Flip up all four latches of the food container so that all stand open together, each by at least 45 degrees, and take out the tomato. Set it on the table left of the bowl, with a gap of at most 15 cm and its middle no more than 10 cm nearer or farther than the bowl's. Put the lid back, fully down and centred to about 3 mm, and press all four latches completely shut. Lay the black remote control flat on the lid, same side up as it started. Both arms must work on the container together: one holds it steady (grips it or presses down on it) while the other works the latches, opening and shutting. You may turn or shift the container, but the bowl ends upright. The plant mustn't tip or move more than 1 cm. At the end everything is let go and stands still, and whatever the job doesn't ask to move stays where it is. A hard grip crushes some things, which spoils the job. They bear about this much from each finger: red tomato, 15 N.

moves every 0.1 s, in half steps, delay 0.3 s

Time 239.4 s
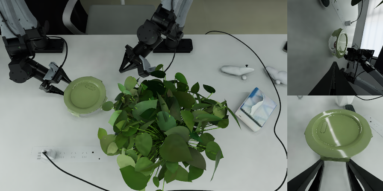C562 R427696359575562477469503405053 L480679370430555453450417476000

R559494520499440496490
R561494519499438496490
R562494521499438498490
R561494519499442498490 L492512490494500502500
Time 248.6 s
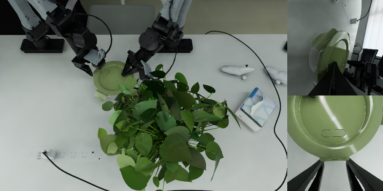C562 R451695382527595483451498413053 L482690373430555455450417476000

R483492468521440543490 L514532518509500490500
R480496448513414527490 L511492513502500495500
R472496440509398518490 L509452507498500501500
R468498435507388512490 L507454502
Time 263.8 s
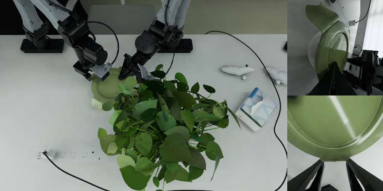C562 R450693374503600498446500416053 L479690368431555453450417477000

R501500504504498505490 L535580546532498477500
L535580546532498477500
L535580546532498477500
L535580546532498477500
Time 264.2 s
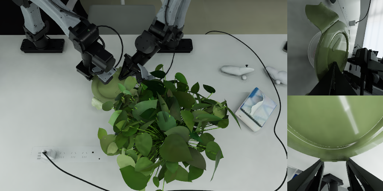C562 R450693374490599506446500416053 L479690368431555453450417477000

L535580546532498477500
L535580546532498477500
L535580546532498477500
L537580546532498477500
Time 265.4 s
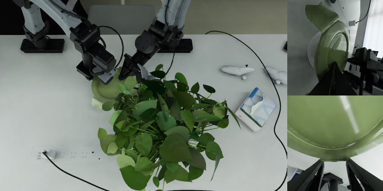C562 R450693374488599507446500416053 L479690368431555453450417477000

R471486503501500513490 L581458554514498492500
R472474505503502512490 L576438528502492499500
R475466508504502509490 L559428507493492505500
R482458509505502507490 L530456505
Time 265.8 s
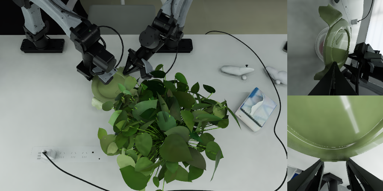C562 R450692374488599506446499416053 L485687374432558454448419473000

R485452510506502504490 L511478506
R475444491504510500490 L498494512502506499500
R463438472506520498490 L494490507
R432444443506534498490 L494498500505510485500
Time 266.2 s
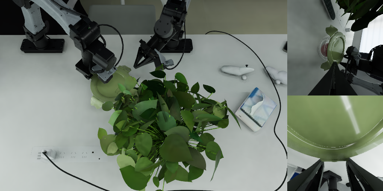C562 R450689374487599506447497416053 L495677374435554447452416473000

R406450419504544499490 L494508496511514468500
R383466415504550500490 L481512490520528443500
R378472423503550501490 L474518489530538422500
R374476436502548499490 L470510484533544410521
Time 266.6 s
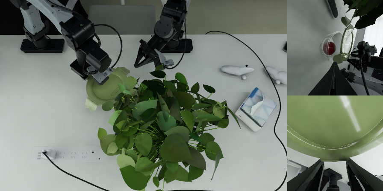C562 R447682366490599506438499421053 L495678375435559451448419471000

R372478441502548499490 L474506484534546407521
R369478450502548499490 L479500485533544410537
R367478457502548499490 L482498486535544409522
R384478472502542499490 L484500487531536421532
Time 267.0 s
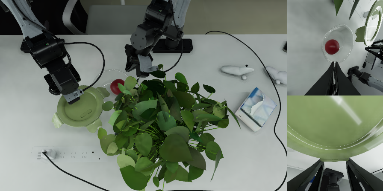C562 R429681351492599509419499441053 L486678370453585475419447474013

R400478481502536499490 L487500490527532431521
R431478493501524497490 L497502497518520452532
R451480502502518499490 L496502495511514468522
R474482510504510499490 L509504507506506478512
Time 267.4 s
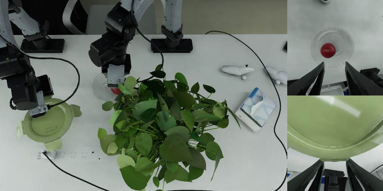C562 R408680341494599511407499464053 L474677362483598494402482490057

R484484513504506499490 L516504509506502483500
R488484513 L520504512505502485500
R489486515 L517504511504500488500
R489486515 L514506508503500490500
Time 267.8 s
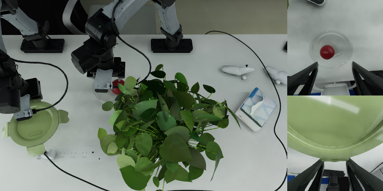C562 R402680338496599510404499471053 L470676359494600498400494497084

R489486515 L514506508503500490500
R491486514 L511506506503500490500
R493488509 L509504505502500493500
R498488505 L503502503
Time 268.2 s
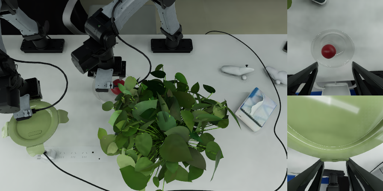C562 R402679339495599511404499472053 L471676360496600499400496497084

R501490504
R501492502
R502496499
hold
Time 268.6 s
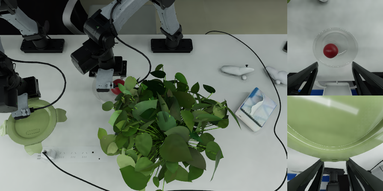C562 R400679340495599513404499473053 L472677361500600500400500498084

hold
hold
hold
hold
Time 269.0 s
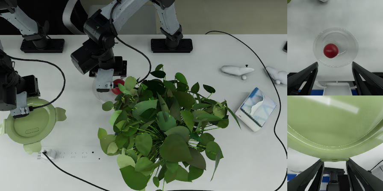C562 R401677340496599512404499473053 L472677361500600500400500498084

hold
L499504498496518500500
L500508494490536497500
L499520498484562493500
L503530501481582490500
L503546507479590489500
L501552504476590494500
L504568499482566498500
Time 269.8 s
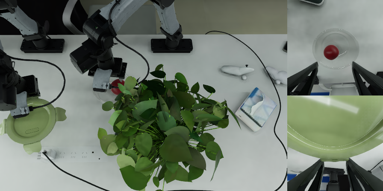C562 R401677340496599512404499473053 L472680361503600497401503514084

L503578492486544501500
L503566486490522502500
L501550487493510503500
L499538486495506504493
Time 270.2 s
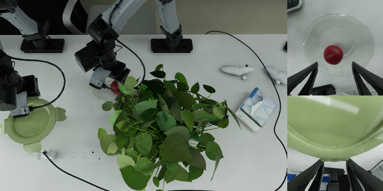C562 R401677340496599512404499473053 L474691365507599491414511549084

L505542490496504501493
L509544496499504498493
L512542497
L510534498
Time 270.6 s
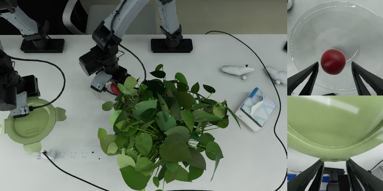C562 R401677340496599512404499473053 L475697365506599488416511554079

L511532500504502499500
L509526501
L507522502
L507518502
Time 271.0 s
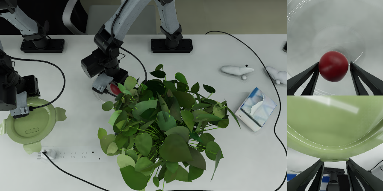C562 R401677340496599512404499473053 L476701364507599487417513554075

L507516502
L507516502
L507516502
L505514502
L503510503
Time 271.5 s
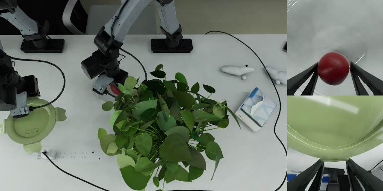C562 R401677340496599512404499473053 L476702364507599487417513554075

L501506504
L501504504
L502502506
L502502506
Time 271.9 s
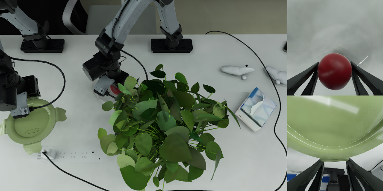C562 R401678340496599512404499473053 L476704364507599488417512555075

L502502506
L502502506
L502500506
L504500505
L503500503
L503500503
L503500503
L503500503
L503500503
L503500503
L503500503
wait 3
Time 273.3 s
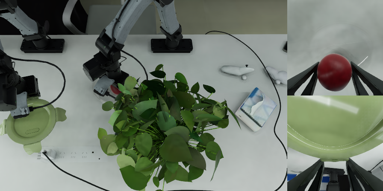C562 R401678340496599512404499473053 L476704364506599489417512555074

hold
L503500501
L503500503
L505500507498500501495
L505500507498500501495
L503496501496500501495
L494488496495500504495
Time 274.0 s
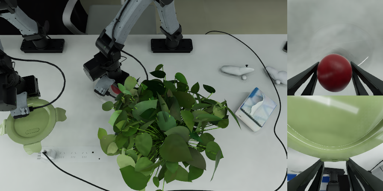C562 R401678340496599512404499473053 L477704365507599490417512555073

L490486491493500505495
L490486491493500505495
L490486491494500507500
L490486491494500507500
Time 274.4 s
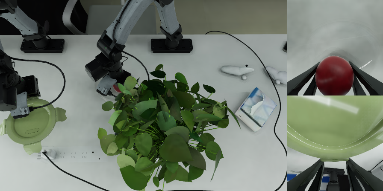C562 R401678340496599512404499473053 L479706367509599491418512555066

L490486491493500505500
L490486491493500505500
L493488492495500504500
L495490493
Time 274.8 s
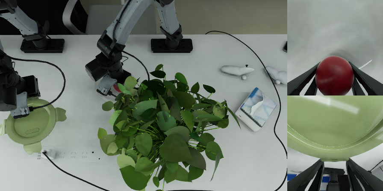C562 R401678340496599512404499473053 L479706367509599491418512555064

L500482496499498498500
L503472501502498495500
L499438498504498494500
L493408494504498494500
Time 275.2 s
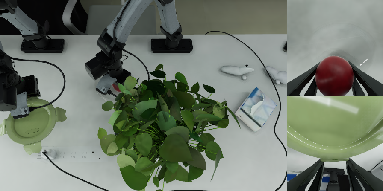C562 R401678340496599512404499473053 L479705367508599490418512555064

L487386488499500498500
L487382490
L490406491498500501500
L489432489496498501500
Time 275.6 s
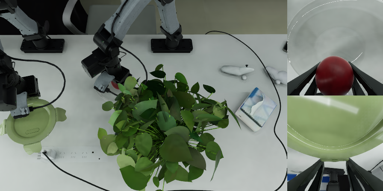C562 R401678340496599512404499473053 L477696366509599492418513555064

L498464494
L501482497
L501488497
L499490496
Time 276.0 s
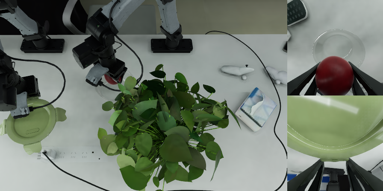C562 R401678340496599512404499473053 L474682363507599489417512555064

L497490493
L495490493
L495490493
L498494494
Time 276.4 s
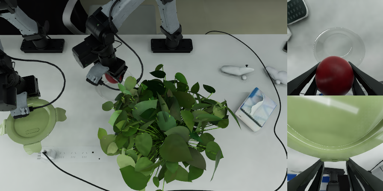C562 R401678340496599512404499473053 L475682364508599490417512555064

hold
hold
hold
L519500499501514502500
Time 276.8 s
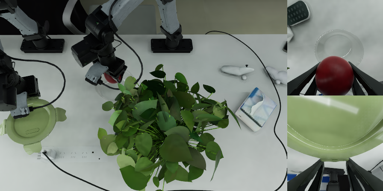C562 R401678340496599512404499473053 L474680363507599489417512555064

L540500497499526503500
L591502501499542503500
L634502501497550503500
L655516495493548505500
L649530487488546507500
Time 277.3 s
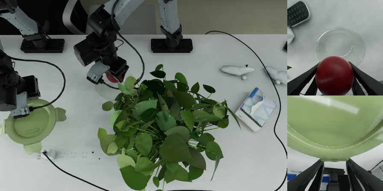C562 R401678340496599512404499473053 L478680363507599488421513559064

L601580484490532506500
L560624483492520507500
L518626491498514505500
L500604496500512506500
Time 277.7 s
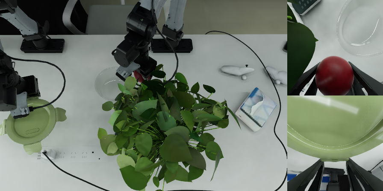C562 R401678340496599512404499473053 L505682364505599484429515569064

R510500505500496500490 L489570489498508507500
R518500508500494500490 L490554491500506506500
R545500517500486500490 L495544498502504506500
R570500526500480500490 L498538507505504502500
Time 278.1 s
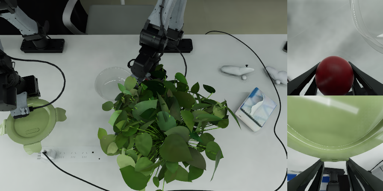C562 R401678340496599512404499473053 L513698366506599486433515573064

R594500538500472500490 L499530509505504502524
R604500547500466500490 L498524507505504502524
R605500553500464500490 L501520513509504501514
R602500559500464500490 L504520520513504499500
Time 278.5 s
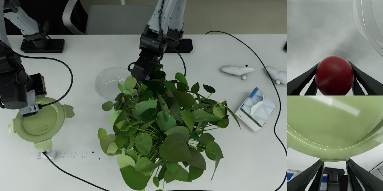C562 R408678342495599512406499465053 L512702365505599484434515573069

R598500565500464500490 L509500533516502498500
R594502570500464500490 L510478543520502496500
R592502576499462498490 L506436538516502498500
R588504577499462498490 L500400528510502503500
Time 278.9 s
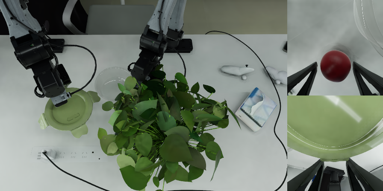C562 R426678351492599510416499445053 L512702366505599485434515573087

R585512579499464498490 L494406511502502506495
R581518580499464496490 L488430503500502506495
R563532568499472498490 L494476511505502502495
R546546557500478500490 L495500515509502501495
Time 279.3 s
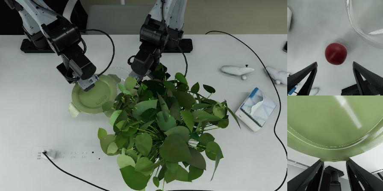C562 R442678363491599507431499427053 L513690367506599486434515574087

R522544539501488504490 L497510514509502501495
R508538527501494504490 L495510510508500503495
R501524513 L494510507506500504495
R497516508 L493510505506500504495
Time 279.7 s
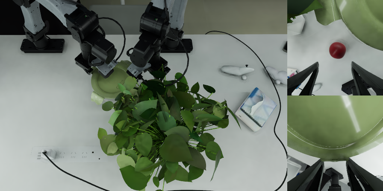C562 R453681375491599505445499416053 L512683366505599484434515574079

R498510507 L495510504505500502495
R498508507 L495510504503500503495
R497508508 L497508503503500501495
R497508508 L499508503503500501495
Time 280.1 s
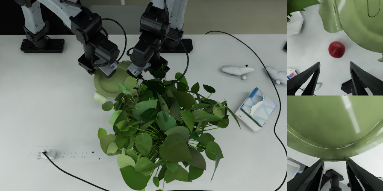C562 R454684376490599505446499416053 L512683367505599485434514574072

R496506506 L500508500502500499495
L500506500502500499495
L500504500500500500495
L502502499500500500495
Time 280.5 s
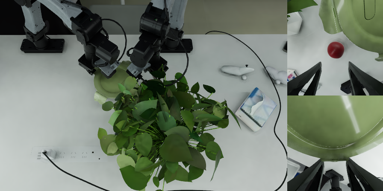C562 R454685377489599506446499416053 L512683367503599486434513574065

L502502499500500500495
L500500500500500500495
L500500500500502500495
L500500500500502500495
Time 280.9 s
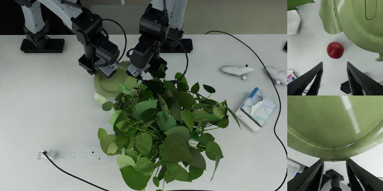C562 R454686377489599506446499416053 L511684367504599487434512574058

L500500500500500500495
L501500502500502500495
L500500500500502500495
L500500500500500500495
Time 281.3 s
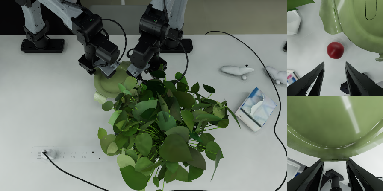C562 R454686377489599506446499416053 L511684367504599487434512574051

L500498500500500500495
L500498500500500500495
L500498500500500500495
L500498500500500500495
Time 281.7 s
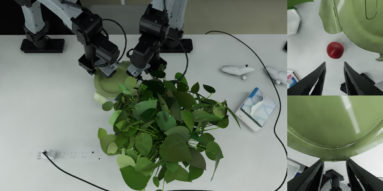C562 R454686377489599506446499416053 L511684368504599487434512574044

L500498500500500500495
L500498500500500500495
L500498500500500500495
L500500500500500500495
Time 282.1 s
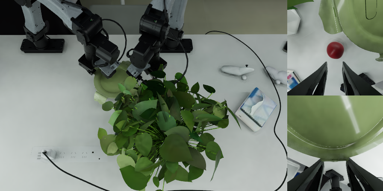C562 R454686377489599506446499416053 L511684368504599487434512574037

L500498500500500500495
L500498500500500500495
L500500500500500500495
L500498500500500500495
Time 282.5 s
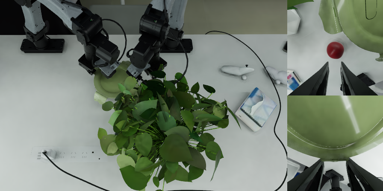C562 R454686377489599506446499416053 L511684368504599487434512574030

L500500500500500500495
L500498500500500500495
L500498500500500500495
L500500500500500500495
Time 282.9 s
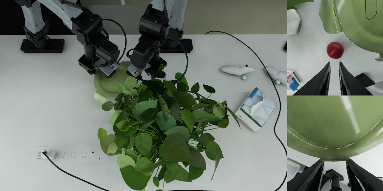C562 R454686377489599506446499416053 L511684368504599487434512574023

L500500500500500500495
L500498500500500500495
L500500500500500500495
L500498500500500500495
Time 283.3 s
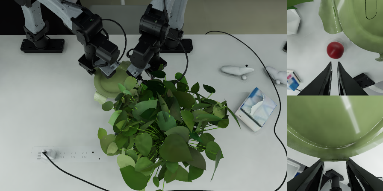C562 R454686377489599506446499416053 L511684368504599487434512574015

L499498498500500500495
L499498498500500500495
hold
hold
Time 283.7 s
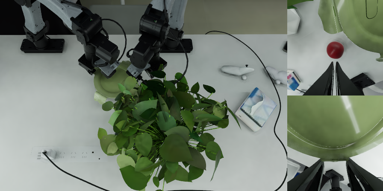C562 R454685377489599506446499416053 L512684368504599487434512574006

hold
hold
hold
hold
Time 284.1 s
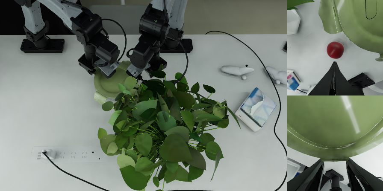C562 R454685377489599506446499416053 L511684368504599487434512574000

R504508499 L487484510503478518512
R505516496499500498490 L471466518505456535512
R505524496 L456428519504428559496
R505532496 L448396516499406575489
R507530495 L446374506497396585500
R509530494 L444372500496392589500
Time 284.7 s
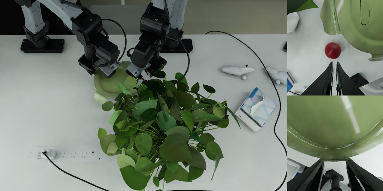C562 R453686377489599506446499416053 L509681369496599489426505568007

R509526494 L441382493499396595500
R507524495 L438390484496400600500
R507522495500500500490 L436434478496410609500
R505520496 L436480478497422613500
